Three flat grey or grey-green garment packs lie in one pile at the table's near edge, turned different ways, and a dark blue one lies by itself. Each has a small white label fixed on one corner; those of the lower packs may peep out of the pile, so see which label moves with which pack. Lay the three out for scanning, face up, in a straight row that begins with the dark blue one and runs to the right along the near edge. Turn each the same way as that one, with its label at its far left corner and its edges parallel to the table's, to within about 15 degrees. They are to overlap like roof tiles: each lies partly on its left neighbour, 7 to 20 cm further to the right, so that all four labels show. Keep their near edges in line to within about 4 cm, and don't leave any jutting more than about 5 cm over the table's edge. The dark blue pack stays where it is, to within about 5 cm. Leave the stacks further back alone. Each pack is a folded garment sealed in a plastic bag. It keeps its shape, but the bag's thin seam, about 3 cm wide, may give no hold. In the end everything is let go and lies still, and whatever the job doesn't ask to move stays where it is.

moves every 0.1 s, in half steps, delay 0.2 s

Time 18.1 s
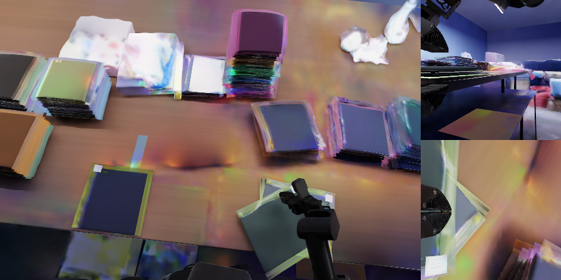C562 R589814345470580552587500549000e605774235 L549830268598500521500600500046e423784222

R564498524498512500500 L560504504
R550496521500510498500 L546498503
R547496519500510498500 L539500507
R560496524500512500500 L545504513e530508528
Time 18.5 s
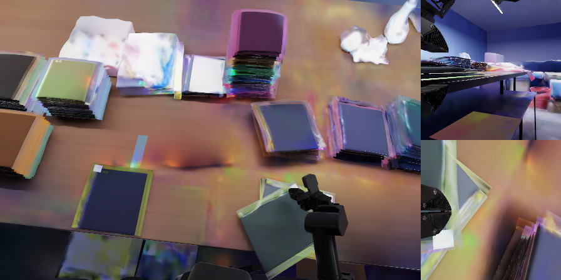C562 R600813349474581553590501543000e607772239 L561830268598500521501600499046e432787223

R549496519500510500500 L537498510e520506529
R551494519500510500500 L524500504502500502487
R562496524500512498500 L522504504502500502487
R549496517500510498500 L518500505500500500490
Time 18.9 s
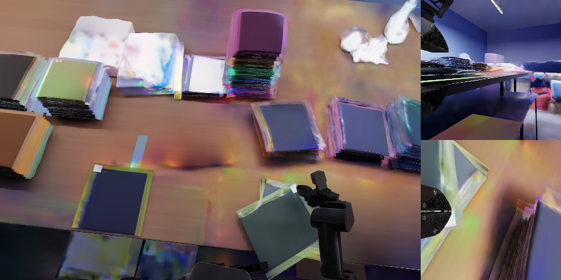C562 R610813353478581555593501536000e608769242 L568830270598500522500600500043e438789227

R549494519500510500500 L506500504500500500464
R562496524498512500500 L500502500500500500466
R549496519500510500500 L498502500500500500477e491500517
R545496517500510500500 L498500500500500500492e489500519
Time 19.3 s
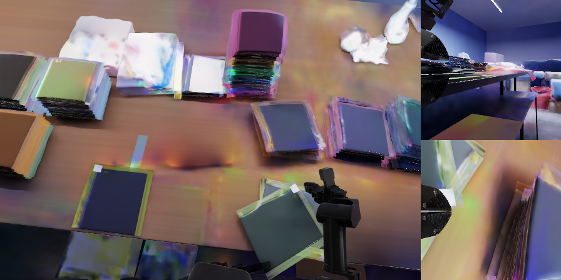C562 R620812357482581556595501530000e609767246 L571830270598500522500600500017e440789228

R549500519498510500500 L498502500500500502492
R545496519500510498500 L500500500500500500492
R537496513500508498500 L496488502
R531498512 L492480503
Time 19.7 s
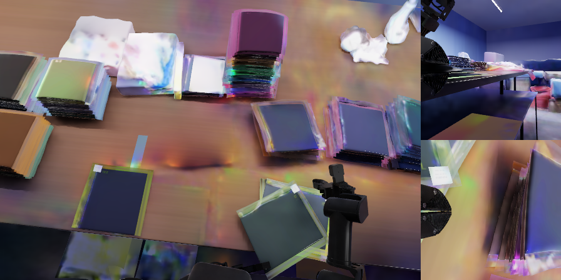C562 R631811361487581557598500522000e610764251 L571830270598500521500600500009e438789229

R527500510500504500500 L492478501
R521500507500506500500 L494482500
R514500505 L496484500e483498515
R508500503 L496484502e481498517
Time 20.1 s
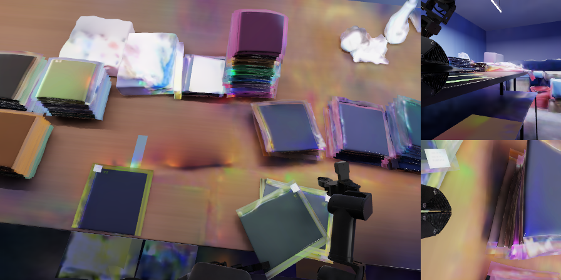C562 R636811362489581557598500519000e611762254 L570827270598500521499600501009e436789229

R508500503 L498484498
R508500503 L496484500
R506500502498502500500 L496484502
R506502502 L496486500
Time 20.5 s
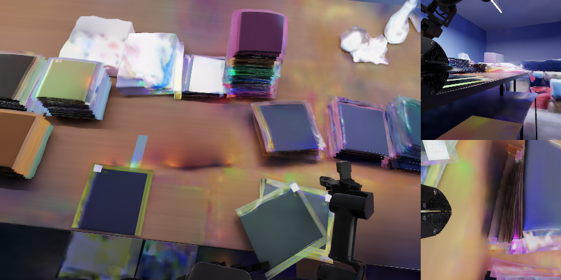C562 R637811363489581557598500518000e611761255 L569825270598500521499600500009e434788231

R504502502 L498490500
L498496500
hold
hold
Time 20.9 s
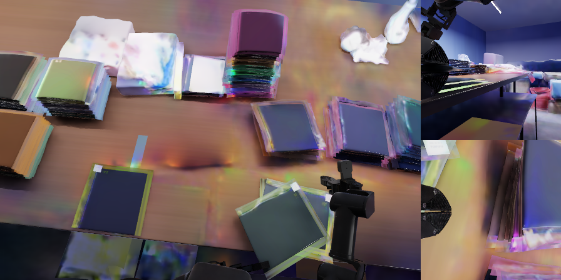C562 R638811364490581557599501517000e611760256 L568823270598500521500600501009e433788230

hold
hold
hold
hold
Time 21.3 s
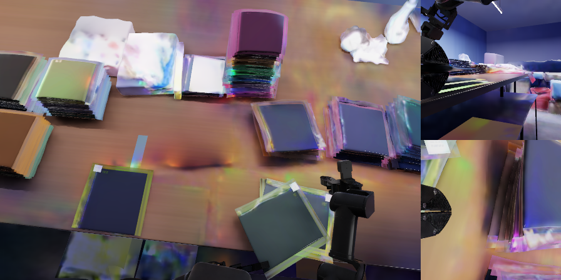C562 R638811364490582557599501517000e611760256 L568823270598500521500600500009e432788230

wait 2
L482500505500496500492
L464500508500494500492
L443502510500490500492
L431500513500488500492
L429500513498486500492
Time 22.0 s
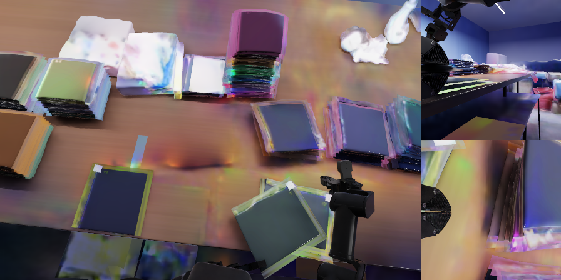C562 R638811364490582557599501517000e611760256 L563823272597500524500600501009e428787229

L429500513498486500492
L429500513500488500492
L427502513500488500492
L455500509500492500492
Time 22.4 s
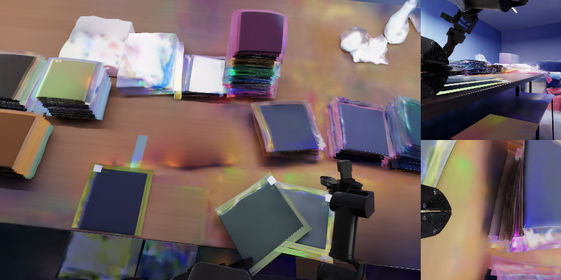C562 R638811364490582557599501517000e611760256 L547823275594500534499600500009e418783224

L454500507500492500492
L439498512500488500492
L425504515500486500492
L454502507500492500492
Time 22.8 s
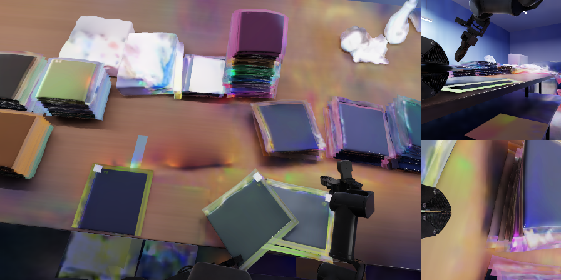C562 R638811364490582557599501517000e611760256 L538822277592500540500600500009e412779222

L454502507500492500492
L439498510500488500492
L425504513500486502492
L454502507500492500492
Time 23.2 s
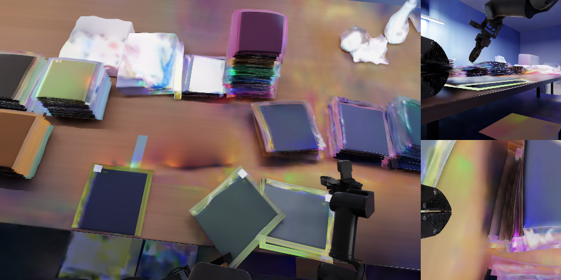C562 R638811364490582557599501517000e611760256 L524822280588500548500600500009e405775219

L454502505500490500492
L436500508500486500492
L424506509498484502492e467468492
L454504505500490502492
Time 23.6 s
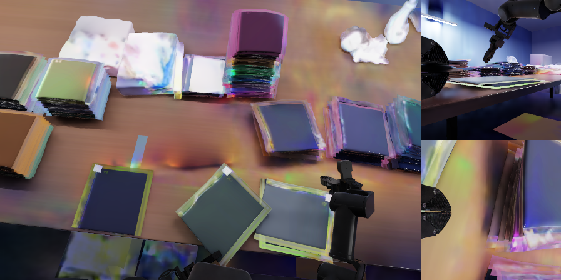C562 R638811364490582557599501517000e611760256 L514822282584500554500600500009e401771217

L456502501500488500492
L440500502500484500492
L424506505500480502492
L452504503500488500492
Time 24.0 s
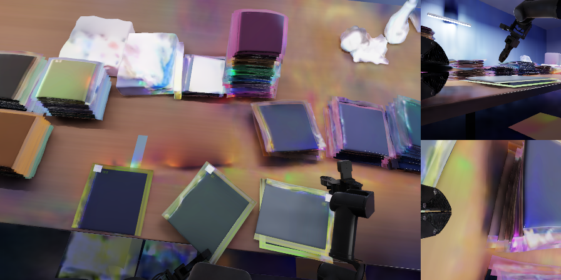C562 R638811364490582557599501517000e611760256 L501823283577500564500600500009e396766215

L454504501498488500492
L436502504500484502492
L424506505500482502492
L452504501500488500492
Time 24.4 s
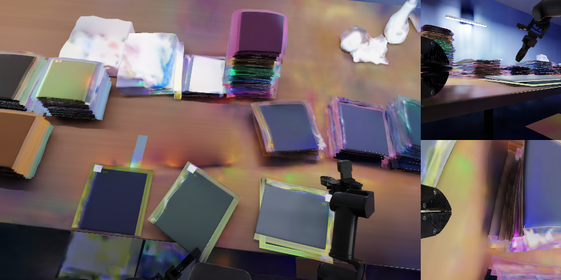C562 R638811364490582557599501517000e611760256 L489823285570501572499600500009e393762212

L452504503500488502492
L436502504500484502492
L424504507500480502492
L452502501500488500492
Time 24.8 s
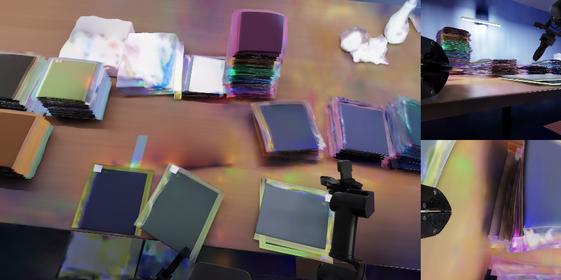C562 R638811364490582557599501517000e611760256 L477824286561501579499600500009e391758210

L452504501500488502492
L434504505500484502492
L424506505500482502492
L452504503500488502492
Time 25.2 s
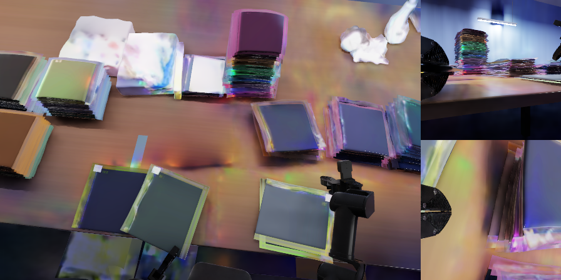C562 R638811364490582557599501517000e611760256 L467824287553500585500600500009e390755208

L452504503500488502492
L434502507502484502492
L422504507502482502492
L452504503500488502492
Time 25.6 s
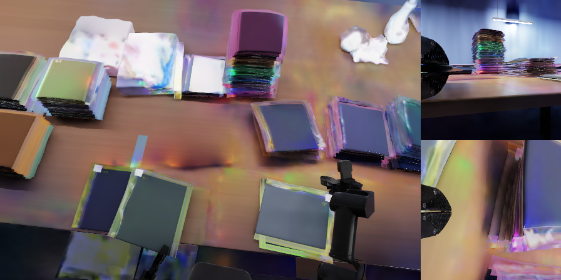C562 R638811364490582557599501517000e611760256 L456824288544500590500600500009e389753207

L454512501500490502492
L440520504500486502492
L448534504500490502492
L472542500
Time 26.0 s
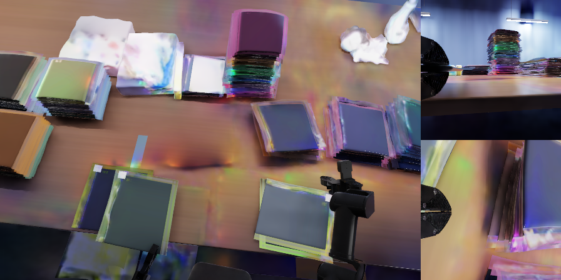C562 R638811364490582557599501517000e611760256 L444826289535500594499600500009e389752206

L484534503
L488524503
L494512500500500500529
L498506498500500500529
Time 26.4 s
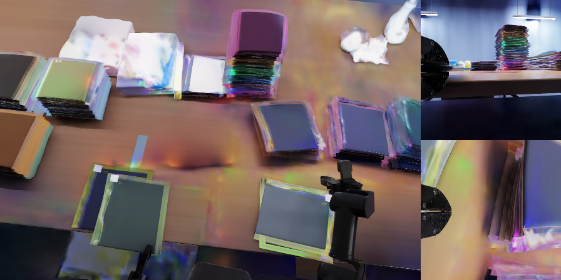C562 R638811364490582557599501517000e611760256 L438833290532500595499600500009e391755206

L500502498500500500524
L500504498498500500509
L500504498
L500504498
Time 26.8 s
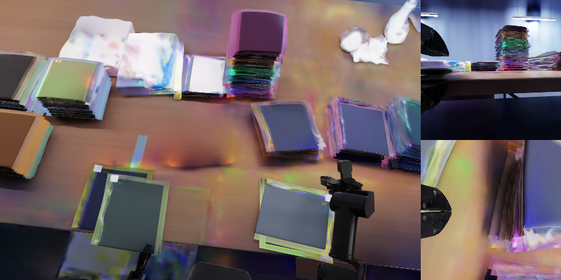C562 R638811364490582557599501517000e611760256 L438833290532500595499600500037e391756206

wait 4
R488502501 L489500485498500502500
R478504502500496500500 L480500471494500502500
R454512505500490500500 L469500454490500503500
R440518504500488500500 L460498445488500503500
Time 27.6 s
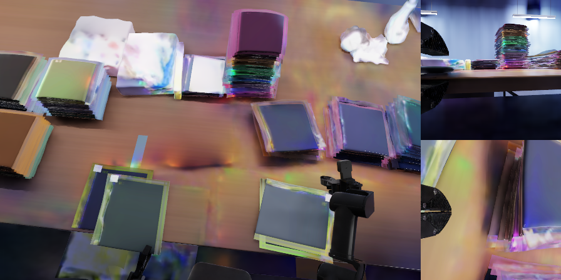C562 R637811364490582557598500518000e610761255 L436834287532503595498600497037e390753205

R448516504500492500500 L469500456490500503500
R448516504500492500500 L462498477488500505464
R434518505500488500500 L449494487486500505464
R444518502498490500500 L457494491490500505474
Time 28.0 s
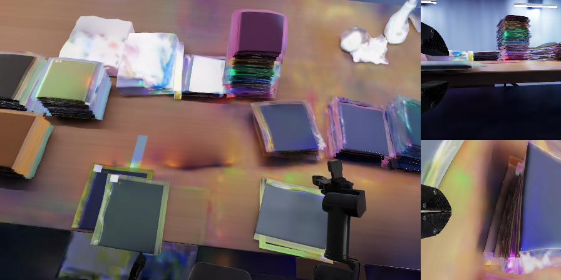C562 R628813365487581557597500523000e608763255 L430834279532510594497599490032e386747205

R444518502498490500500 L456494499490500503493
R436518504500488500500 L442492508486500503500
R442516504500490502500 L453492509488502505500e470458554
R444518504500490500500 L475492520492502503500e479472548
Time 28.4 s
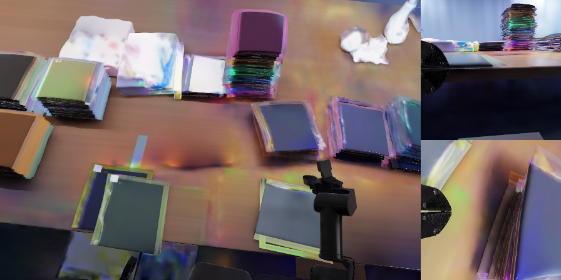C562 R617816366483582555595500530000e606765255 L420833278530520593494598481000e381739210

R436518504500488500500 L480496533494502502500
R444516502500490502500 L486496529
R458522501500494500500 L499496542
R464528502500494500500 L506500552
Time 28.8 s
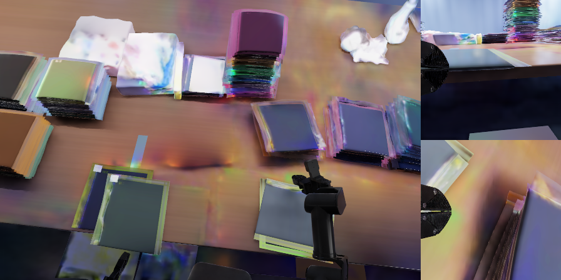C562 R604819367478581554592500538000e602768255 L413832284531525592492597476000e376733220

R466524500498494502500 L505494550
R486522497 L503494542
R494522498 L505496538
R496522498 L505494538
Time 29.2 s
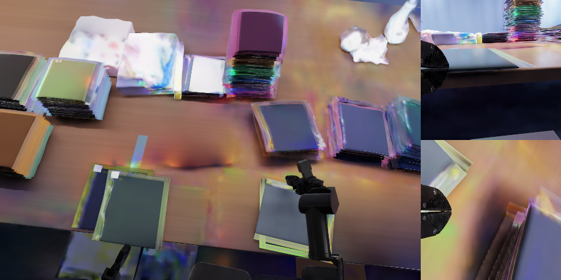C562 R600823368477581553591500541000e600769255 L413833290531526591492596475000e376733222

R496520496 L504496532
R496516496 L502496526
R496514498 L502496522
R498510498 L501498518
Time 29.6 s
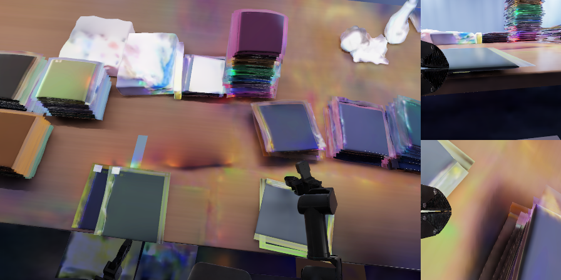C562 R599826368477581553591500541000e599770255 L414832296531526591492597475000e376734223

R498508498 L501498518
R498508498 L499498516
R498510498 L499498516
R498508498 L501498514
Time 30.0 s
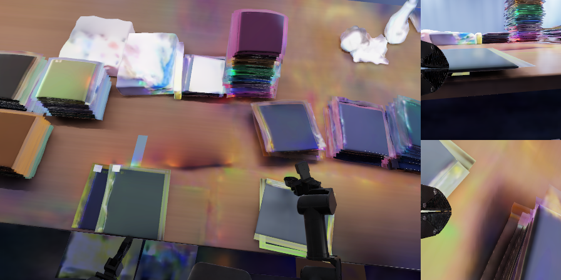C562 R599827368477582553591500541000e599770255 L415832300531526591492597475000e376734224

R496506498 L501496508
R496504498 L498498504
R498504498
R498504498
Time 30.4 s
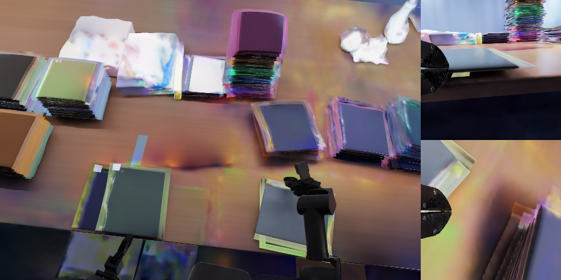C562 R599828368476582553591500541000e599771255 L415832301531526591492597475000e376735224

R498502498
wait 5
R500506500 L513498489500502500500
R500514500 L527496478500506500500
R500520494 L545498461500510498500
R499520490 L557500452500514496500
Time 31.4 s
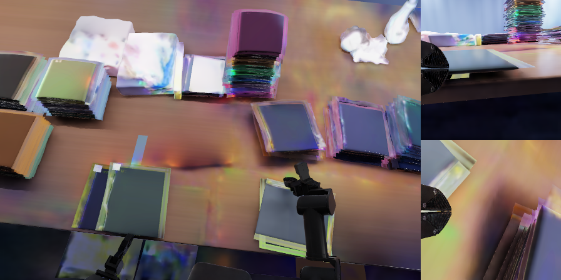C562 R599829368476581553591500541000e599771255 L416832301532525591491597476000e376735224

R499518490 L557500452500514496500
R493510478500498500500 L559498460502512496540
R488506467 L566500467502514496540
R485508459 L570500471502514496538
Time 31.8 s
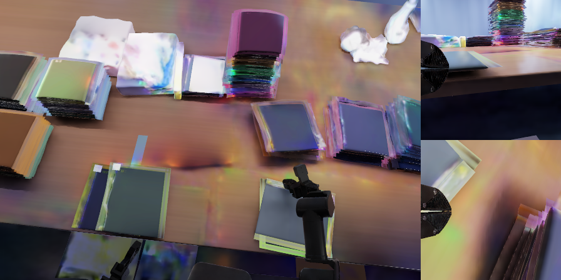C562 R598832366476581553591500541000e598773252 L428831292542523588491597479007e377736221

R492506472 L543500483500508498519
R490508471498496498500 L547500487500508498508
R485508463 L563500488502512498500
R481508455 L573500485502514496500
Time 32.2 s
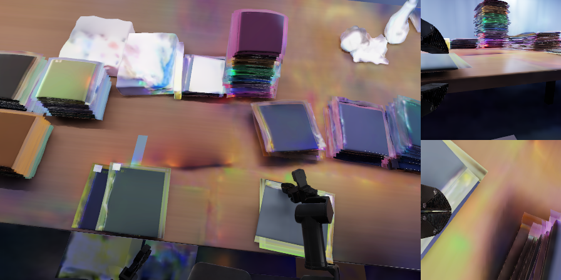C562 R596832361476581553591500542000e598775247 L438831288549522585491598480044e378739218

R488508467498498500500 L549502491502510498500
R490508467 L552500492502510498500
R487508461498498500500 L565502488502512496500
R483508457498496500500 L573502487502514496500
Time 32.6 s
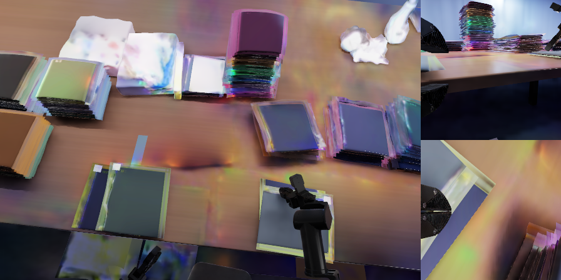C562 R593832355475581553590499544000e599777241 L450831286556520581490598483045e380743216

R490508467 L549502491500510498500
R492508464 L549500491500510498500
R489508459 L565500488502512496500
R487508455498498500500 L575500487502514496500
